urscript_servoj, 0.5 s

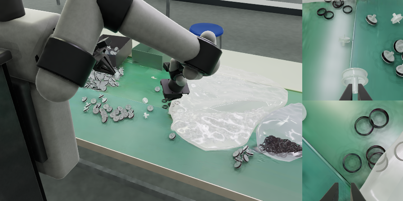R joints -45 45 -61 -86 53 38 -18, 479 -162 51, 26 41 -88, 67 -73 -15, 10. L joints -44 50 -62 -85 34 -7 -48, 464 74 123, 7 -82 -57, -100 -7 -2, 4. Camera -441 -506 692, 76 34 -55, 41 -91 0
servoj([-0.7832, 0.7885, -1.0627, -1.5070, 0.9208, 0.6638, -0.3064]) # right
rq_move(227) # right
servoj([-0.7745, 0.8644, -1.0896, -1.4916, 0.5867, -0.1232, -0.8352]) # left
rq_move(243) # left

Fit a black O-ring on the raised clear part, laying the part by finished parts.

servoj([-0.7722, 0.7456, -1.0779, -1.4920, 0.8687, 0.6538, -0.2778]) # right
rq_move(223) # right
servoj([-0.6461, 0.8582, -0.9396, -1.3836, 0.6291, -0.3221, -1.0457]) # left
rq_move(255) # left
